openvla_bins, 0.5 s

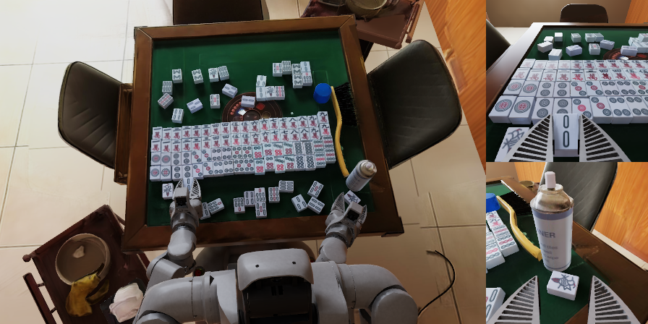R 368 136 1257, 43 -38 82, 84 50 -21, 72. L -188 73 1291, -7 -54 84, 100 -8 3, 35. Camera 1284, -1 -38 -93

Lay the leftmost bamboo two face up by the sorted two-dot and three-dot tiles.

128 128 128 128 128 128 152 128 130 135 128 128 128 48
